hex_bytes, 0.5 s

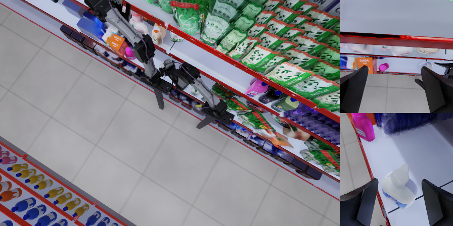R -48 1402 607, -55 21 81, 83 0 56, 71. L -255 957 727, 38 56 74, 88 2 -47, 87. Camera 1588, 0 99 17, 100 0 0

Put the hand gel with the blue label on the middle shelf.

6DA8559A061786A856664800800800800800800000
